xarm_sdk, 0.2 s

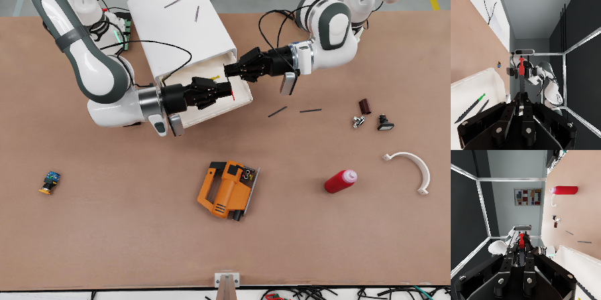R 468 16 382, -20 98 0, 0 0 -100, 23. L 409 24 382, 19 -98 0, -1 0 100, 11. Camera 868 15 1010, -34 -1 -94, 1 100 -1
right.set_servo_cartesian([468.5, 16.3, 381.8, -90.0, 0.0, 11.4])
right.set_gripper_position(214)
left.set_servo_cartesian([409.0, 24.0, 381.8, 90.2, -0.4, 11.1])
left.set_gripper_position(108)

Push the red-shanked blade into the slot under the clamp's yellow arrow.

right.set_servo_cartesian([468.8, 16.2, 381.6, -90.1, 0.0, 11.4])
right.set_gripper_position(326)
left.set_servo_cartesian([409.0, 24.1, 382.1, 90.2, -0.4, 11.1])
left.set_gripper_position(3)
